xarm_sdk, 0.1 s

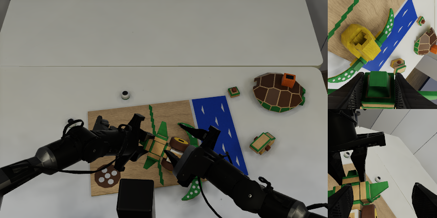R 230 -36 294, 69 68 -25, 67 -46 58, 60. L 275 40 205, 46 -54 -70, 65 -33 68, 30. Camera -239 -34 1082, 58 3 -82, 6 -100 0
right.set_servo_cartesian([230.0, -36.4, 294.2, 113.8, -50.8, 116.0])
right.set_gripper_position(515)
left.set_servo_cartesian([274.5, 40.5, 205.2, 135.9, 11.3, 52.2])
left.set_gripper_position(259)

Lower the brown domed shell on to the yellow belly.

right.set_servo_cartesian([269.4, -37.7, 286.1, 121.8, -54.8, 105.3])
right.set_gripper_position(525)
left.set_servo_cartesian([275.4, 40.4, 210.0, 134.8, 12.0, 52.6])
left.set_gripper_position(0)
